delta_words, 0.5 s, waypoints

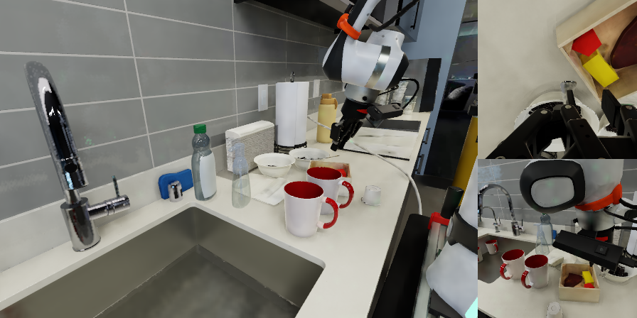R 323 233 745, -20 95 24, -83 -4 -56, 35. Camera 519, -1 33 94, 100 4 0

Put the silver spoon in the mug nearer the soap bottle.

R right 6 down 4 away 11 tipaway 1 tipright 2 close 1
